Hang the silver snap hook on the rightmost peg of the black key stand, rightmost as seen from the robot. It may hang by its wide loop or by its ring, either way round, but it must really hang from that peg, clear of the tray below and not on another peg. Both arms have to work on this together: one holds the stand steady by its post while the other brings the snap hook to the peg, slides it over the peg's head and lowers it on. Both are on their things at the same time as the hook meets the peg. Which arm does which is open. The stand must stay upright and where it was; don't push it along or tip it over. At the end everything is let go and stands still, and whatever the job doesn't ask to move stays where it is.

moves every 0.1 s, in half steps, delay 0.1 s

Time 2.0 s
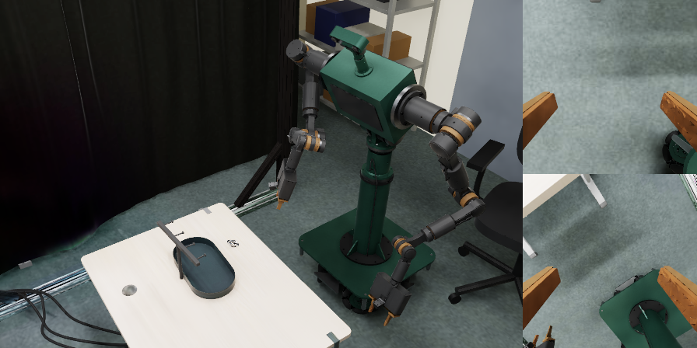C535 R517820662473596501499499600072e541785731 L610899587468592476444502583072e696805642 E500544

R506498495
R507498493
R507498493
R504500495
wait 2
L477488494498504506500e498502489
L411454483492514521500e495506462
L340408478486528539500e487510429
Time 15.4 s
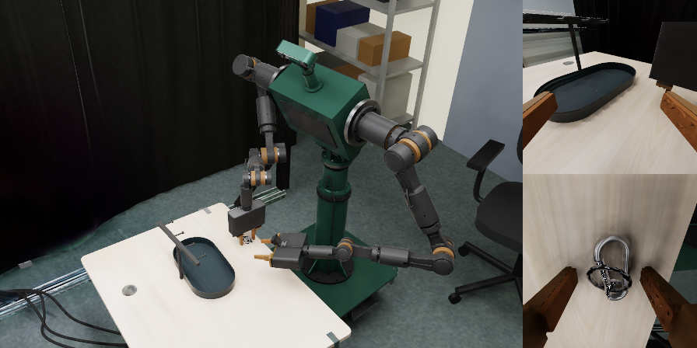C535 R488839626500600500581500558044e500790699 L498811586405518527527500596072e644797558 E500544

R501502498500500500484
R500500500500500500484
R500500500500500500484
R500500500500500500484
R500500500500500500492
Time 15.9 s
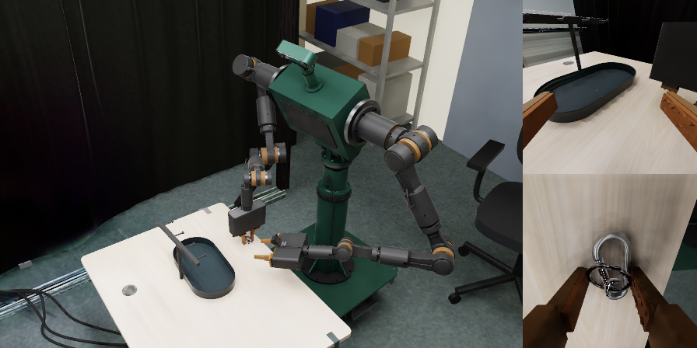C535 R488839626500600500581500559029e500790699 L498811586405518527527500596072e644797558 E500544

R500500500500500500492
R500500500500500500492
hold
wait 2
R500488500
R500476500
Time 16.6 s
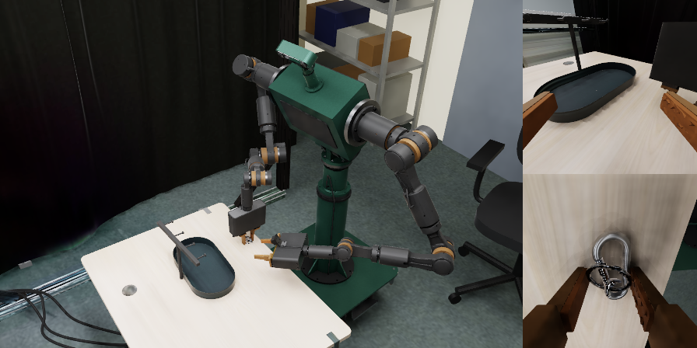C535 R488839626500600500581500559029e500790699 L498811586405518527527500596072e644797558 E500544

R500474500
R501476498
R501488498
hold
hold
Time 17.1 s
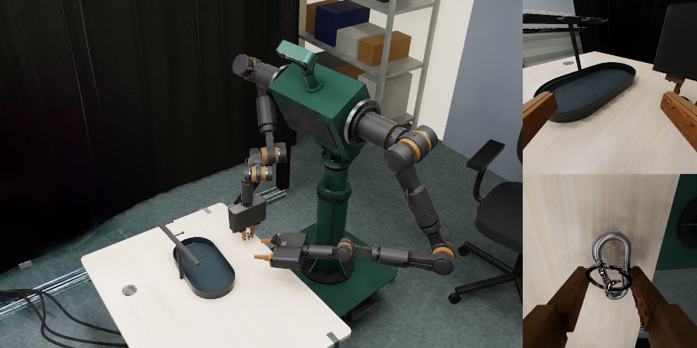C535 R489835627500600500581500559029e500789698 L498811586405518527527500596072e644797558 E500544

hold
R484500497499498504490e493500499
R444496492496492520490e476506503
R397488485492482540490e456512512
R357476480489472556490e438518520
R334458476490464570490e423520526
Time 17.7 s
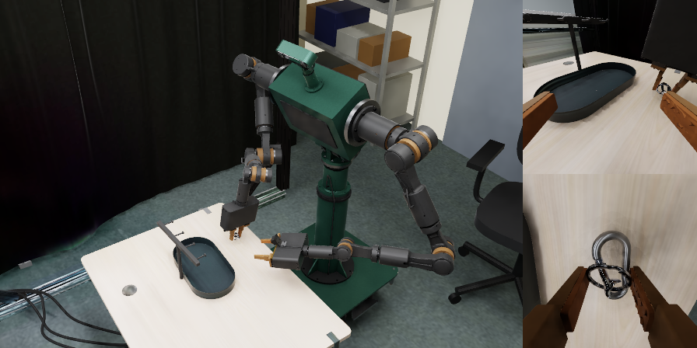C535 R472832624478597494572520566029e493791700 L498811586405518527527500596072e644797558 E500544

R332436475495456583490e412516532
R348418475503450589490e405512537
R376410476511446591490e403508543
R410410476520444591490e404502547
R446422477525446587490e410498549
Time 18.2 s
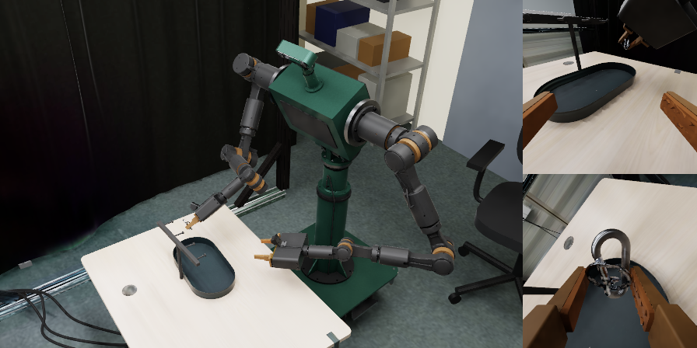C535 R433811616422554469500550586029e470794710 L498811586405518527527500596072e644797558 E500544

R477442483528450582490e419494549
R499466492531458571490e430492545
R511484496527466557490e445492540
R514496499520474541490e459494533
R509502502513486525490e475496520
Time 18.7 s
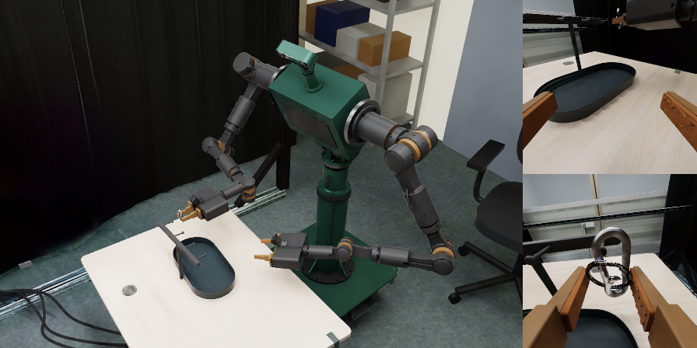C535 R430799611420510441442507581029e451793721 L498811586405518527527500596072e644797558 E500544

R502502501505496510490e491498508
hold
hold
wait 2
L496502499e497504503
L480512493e483508504
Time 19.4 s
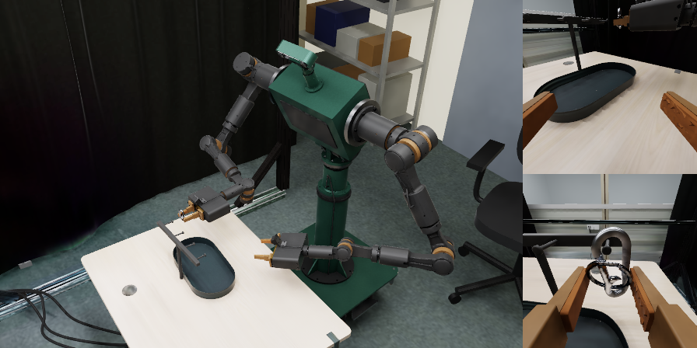C535 R431799611421507438438499579029e449792723 L498811586405518527527500596072e643797558 E500544

L459522486502496501500e463512503
L439530482e443516502
L423534482e425516499
L409528477499498502500e411514500
L398524478e400510503
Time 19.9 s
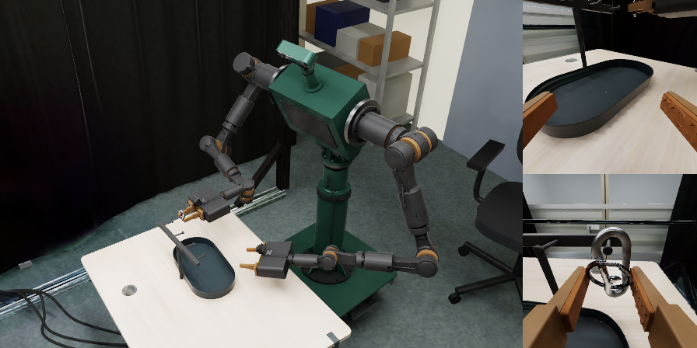C535 R431799611422507438438499579029e449792723 L484819582405517525525500597072e629800559 E500544

L391520483e390502503
L387510484e385496504
L387502487e386488507
L393494492e390482508
L403488496e400474506
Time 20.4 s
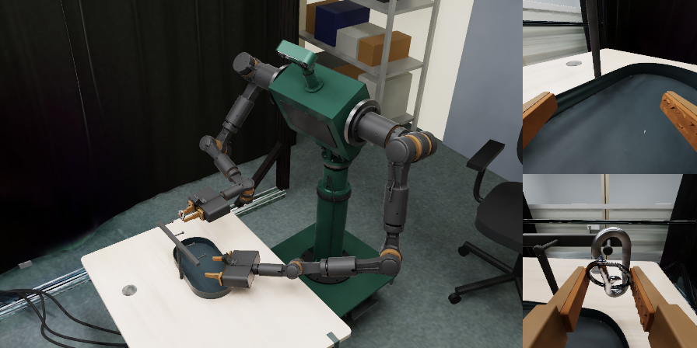C535 R431799611422507438438499579029e449792723 L455824577404517524524500597072e601799559 E500544

L415484498e411470505
L431482501500502500500e427472506
L451484502e446476504
L470488501e469486502
L489494501e487494502
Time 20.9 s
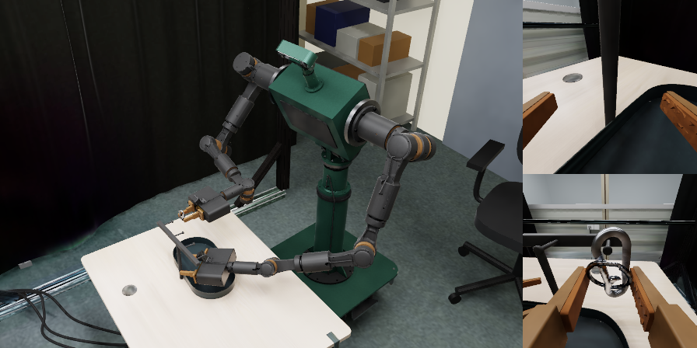C535 R431799611422507438438499579029e449792723 L436821577405517525525500597072e582792560 E500544

hold
hold
hold
hold
R495504496 L495502503500502500479
R494506492 L490502505500502500479
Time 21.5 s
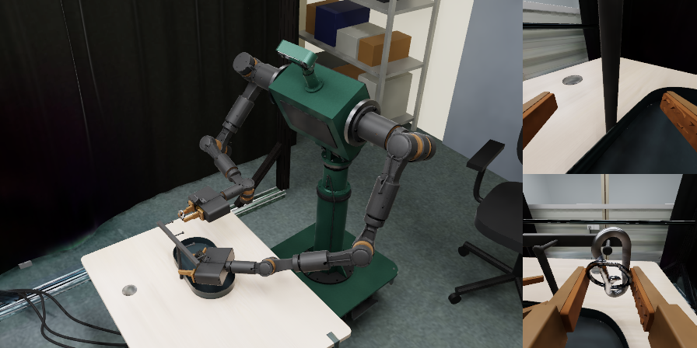C535 R431799611422507438438499579029e449792723 L435820577405517525526500597068e580792561 E500544

R494506492e525518511 L489500504500500500488
R495506490e532524515 L490500502
R495510493 L492502503
R497504497 L495502503
R497502497e525516511 L496500502500500500486
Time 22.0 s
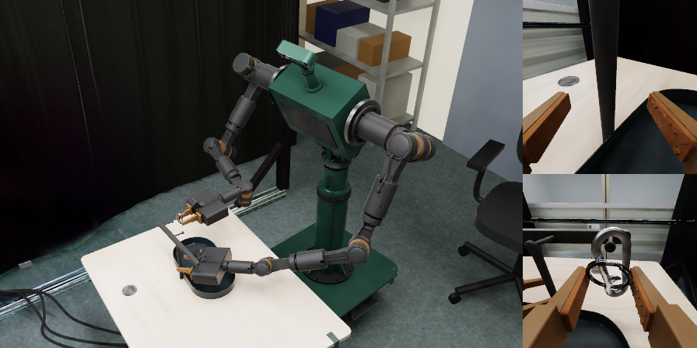C535 R429801609422507438438499578029e453795724 L433821579405517526526500596053e577791562 E500544

R494504495e531520513 L493500502499500502486
R495508496 L493502502499500502494
R495504496 L495500503
R497502497 L496500502
R497502497e523514510 L494500500
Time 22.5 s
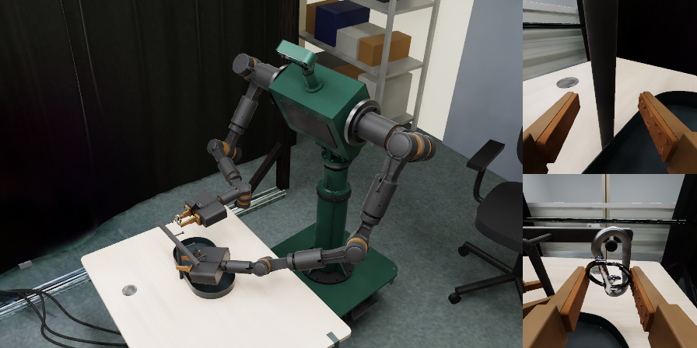C535 R428801608422507438438499578029e457797725 L432821579405517526526500597040e576791563 E500544

R497502497e531516510 L494500500
R497506500
R497502497 L499500502500500500490
R497502497 L496502502500500500490
R497502497e519510506 L496502502
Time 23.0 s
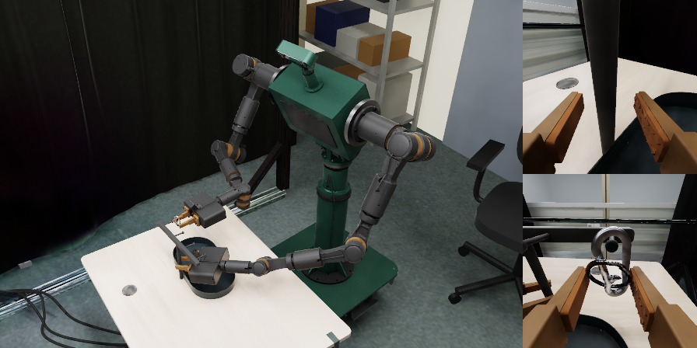C535 R427802607422507438438499578029e460799726 L431821579405517526526500597033e575790563 E500544

R497500497e523512507 L496500502
R498504499
R497502497 L496500502
R497502497 L496500502
R497502497 L496500502
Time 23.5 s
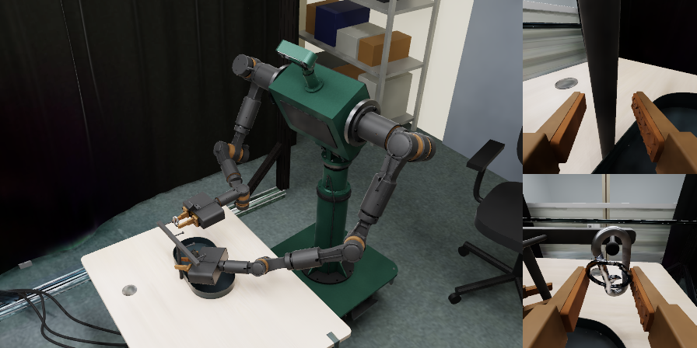C535 R426802606422507438438499578029e463800726 L430821580405517526526500597031e574790564 E500544

R497502497e517508504 L497500500
Re519508506 L497500500498500499469e498504511
L497500500498500499469e498504511
L499500502500500500479
L502502501500500500489
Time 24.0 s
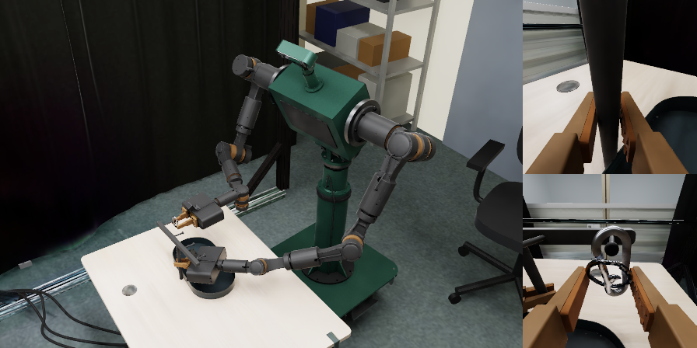C535 R426802606422506438438499578029e465801726 L429820579405517525526501597012e573790565 E500544

L500502500500500500489
L500500500500500500489
hold
hold
hold
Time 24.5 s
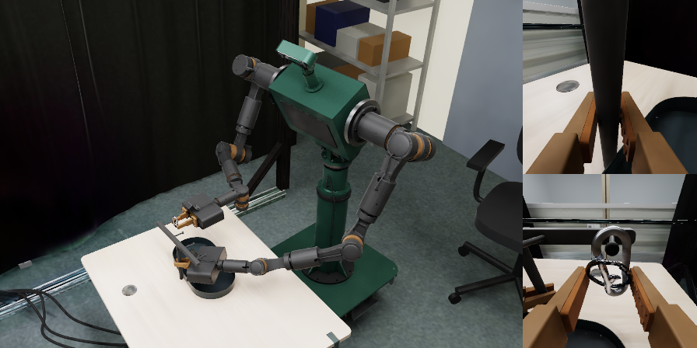C535 R426802606422506438438499578029e465801726 L429820579405517525526500597012e573790565 E500544

hold
R497502497
R494506495
R491506495
R493504496
R495502496e514506502
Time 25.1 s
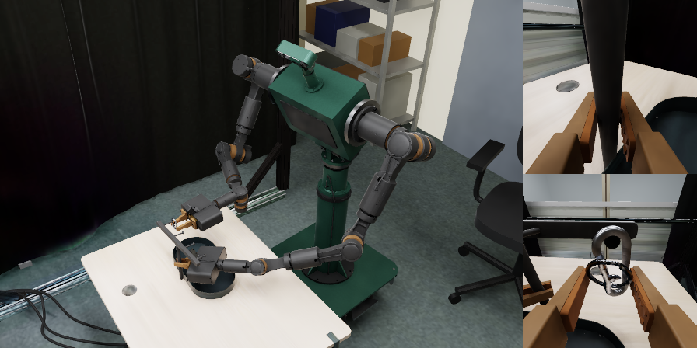C535 R425804605422507438438499578029e465801725 L429820579405517526526500597012e573790565 E500544

R495502496e517506502
R494504498
R495502496
R495502496
hold
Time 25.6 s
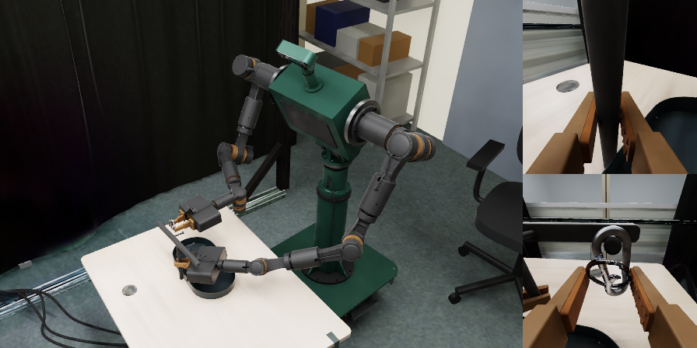C535 R423803604422506438438498578029e467801725 L429820579405517525526500597012e573790565 E500544

R498500499
R497500497e514506502
R494502498e516506503
R496504499
R497502497
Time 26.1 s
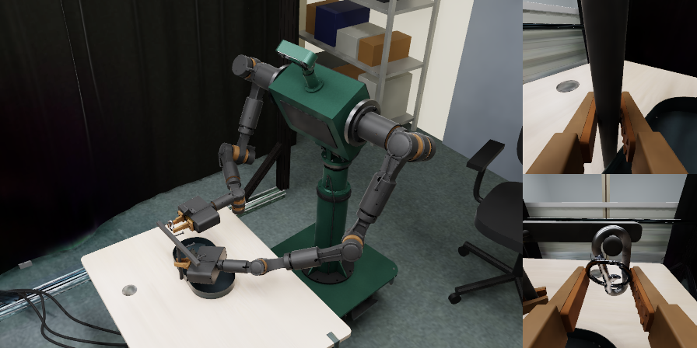C535 R422804603422506438438499578029e468801724 L429820579405517525526500597012e573790565 E500544

R497500497
R497500497
R498502499
R498504499e513504503
R497504497e514504502
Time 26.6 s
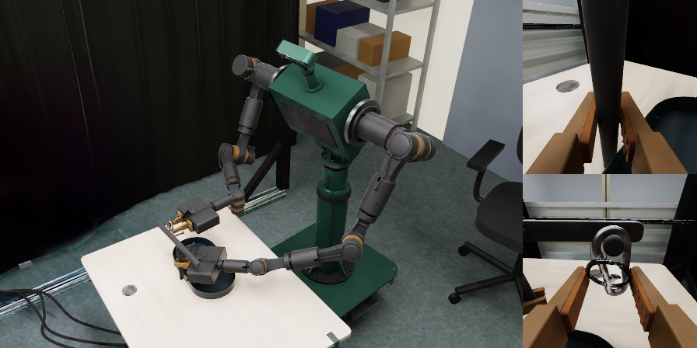C535 R422804603422506438438499578029e468801724 L429820579405517525526500597012e573790565 E500544

R496504499
hold
hold
hold
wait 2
R500500500500500500529
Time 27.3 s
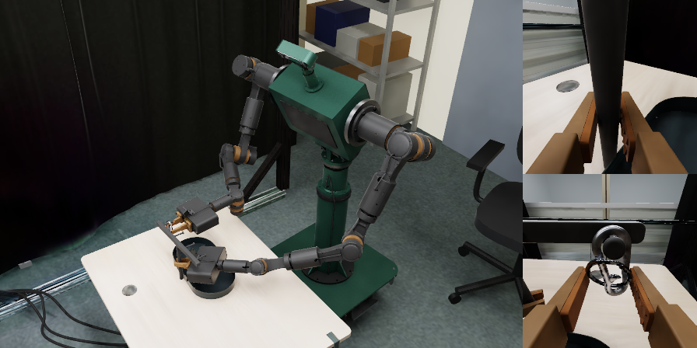C535 R421804602422506438438499578029e470802724 L429820579405517525526500597012e573790565 E500544

R500502500500500500529
R500500500500500500520
R500500500500500500509
hold
hold
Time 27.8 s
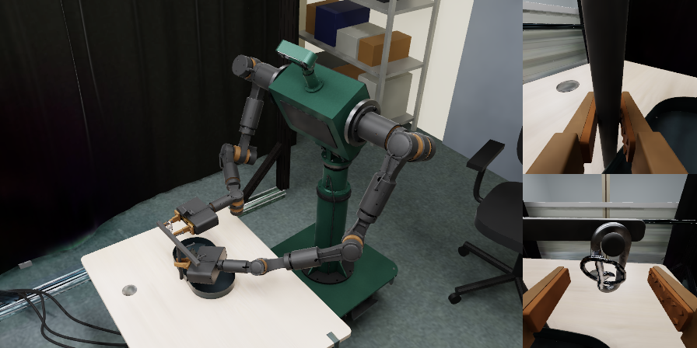C535 R421804602422506438438499578057e470802724 L429820579405517525526500597012e573790565 E500544

hold
L500500500500500500535
L500500500500500500535
L500500500503500500527
L499500502503500500516
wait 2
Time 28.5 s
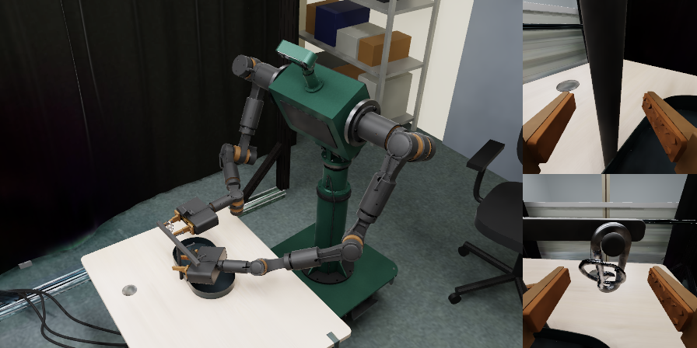C535 R421804602422506438438499578057e470802725 L429821579405517525526501597046e573790565 E500544

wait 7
R528502519e513510519
R579502558e541526551
R584502565e545526558
R539504531e523512528
R508502507
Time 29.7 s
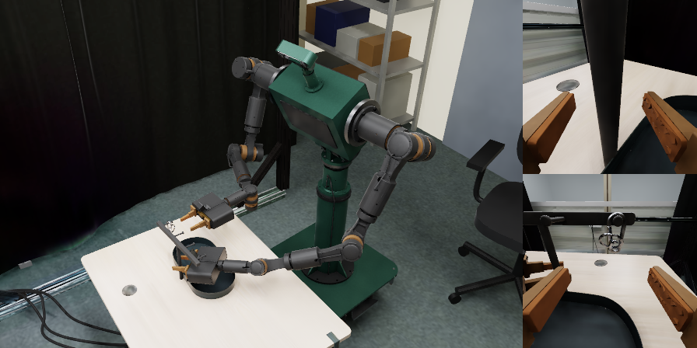C535 R435806611422507438437499578057e477806732 L429821579405517525526501597046e573790565 E500544

hold
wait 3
L508500497e508502494
L529496488e533510481
L551494481e557516470
L564494481e570518465
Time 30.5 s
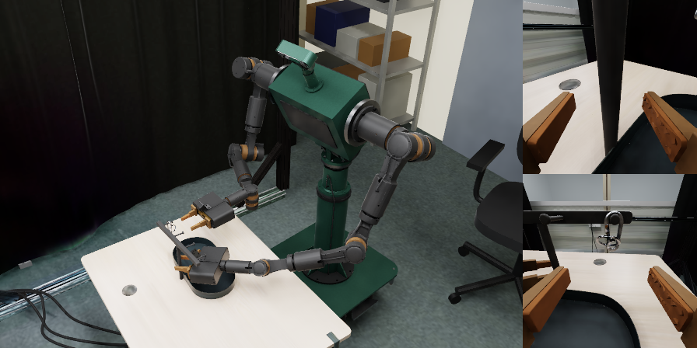C535 R435806612422507438438499578057e477806733 L433820578405517526526500597046e577791563 E500544

L560494485e566514469
L541496493e544508480
L518500497e518502492
L504502498
hold
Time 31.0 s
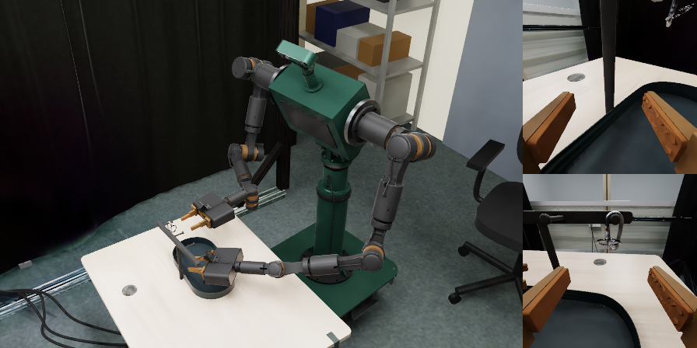C535 R435806612422507438438499578057e477806733 L443818575405517525526500597046e589794557 E500544

hold
hold
hold
hold
hold
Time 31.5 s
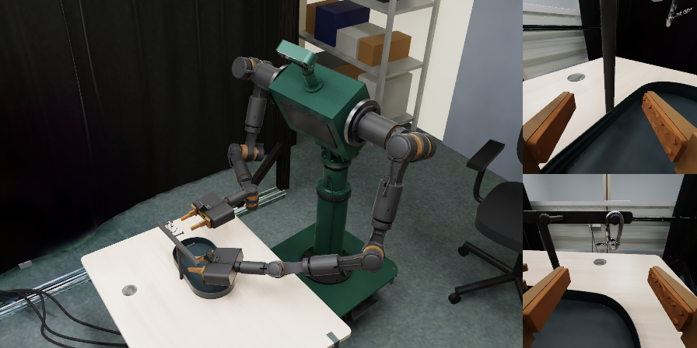C535 R435806612422507438438499578057e477806733 L443818575405517525526500597046e589794557 E500544

hold
hold
hold
hold
hold
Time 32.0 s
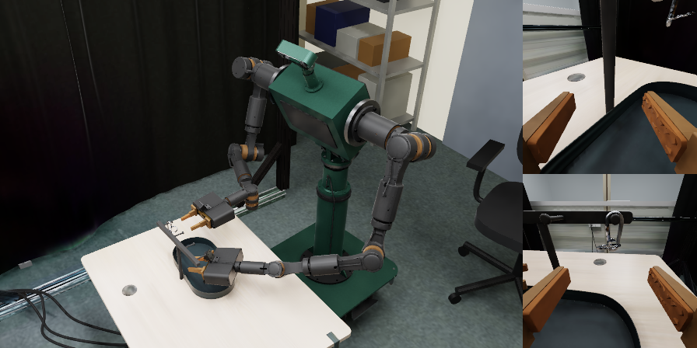C535 R435806612422507438438499578057e477806733 L443818575405517525526500597046e589794557 E500544

hold
hold
hold
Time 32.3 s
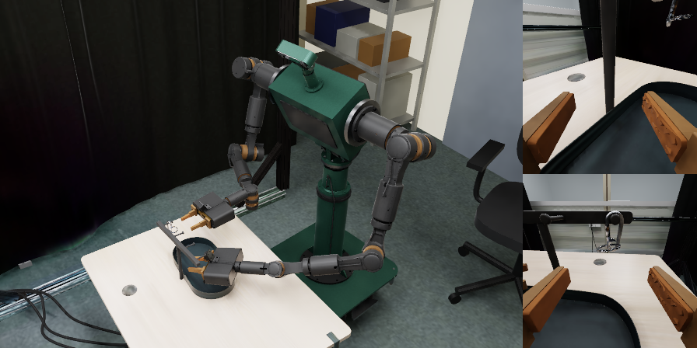C535 R435806612422507438438499578057e477806733 L443818575405517525526500597046e589794557 E500544

hold
hold
hold
hold
hold
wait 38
done
